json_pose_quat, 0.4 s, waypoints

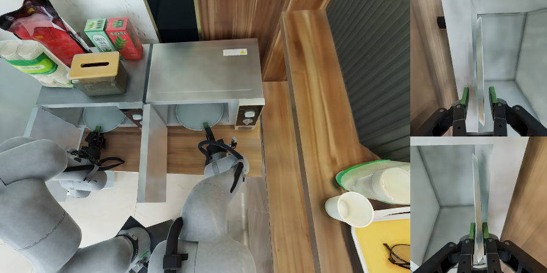R 636 248 78, 62 78 -9, -6 -7 -100, 11. L 323 720 69, 88 47 -3, 3 2 100, 32. Camera 366 -9 956, 24 25 -94, 55 -83 -8
{"right": {"position": [0.636, 0.248, 0.078], "rotation": [0.637, -0.696, 0.245, -0.224], "gripper": 0.011}, "left": {"position": [0.323, 0.720, 0.069], "rotation": [0.357, 0.368, 0.617, 0.597], "gripper": 0.032}}

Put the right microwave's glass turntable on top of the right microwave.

{"right": {"position": [0.635, 0.248, 0.089], "rotation": [0.653, -0.683, 0.237, -0.226], "gripper": 0.000}, "left": {"position": [0.324, 0.720, 0.069], "rotation": [0.357, 0.369, 0.617, 0.596]}}
